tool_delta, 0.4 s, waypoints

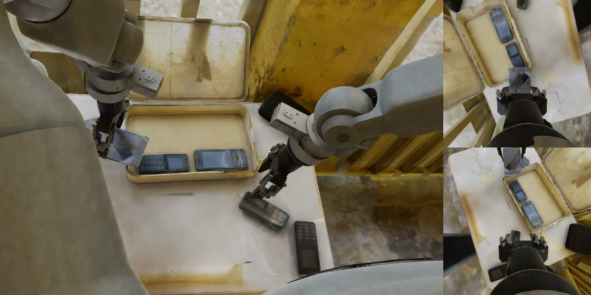R 230 793 423, -23 97 7, 32 0 95, 66. L -80 795 492, 0 100 -1, -24 -1 -97, 78. Camera 861, 16 83 53, 98 -19 0

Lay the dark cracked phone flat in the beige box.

R456473505495504519501 L548442499501500474488
